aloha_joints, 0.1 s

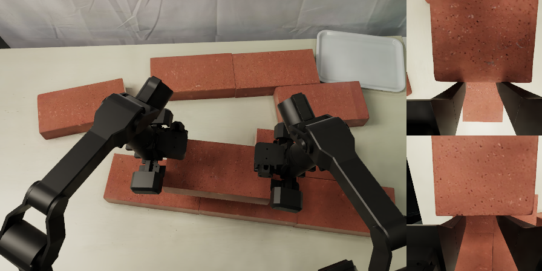R joints 15 84 67 -67 -13 -63, 249 -195 148, 4 25 -97, 98 -20 -1, 45. L joints -34 110 98 -72 14 65, 298 50 151, -5 -25 -97, -98 18 0, 44. Camera -13 -17 975, 41 -3 -91, -7 -100 0
[-0.597, 1.924, 1.718, -1.261, 0.238, 1.139, 0.51, 0.261, 1.460, 1.171, -1.173, -0.232, -1.098, 0.53]

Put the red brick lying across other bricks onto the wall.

[-0.587, 1.906, 1.679, -1.243, 0.249, 1.170, 0.52, 0.300, 1.457, 1.151, -1.139, -0.243, -1.063, 0.53]
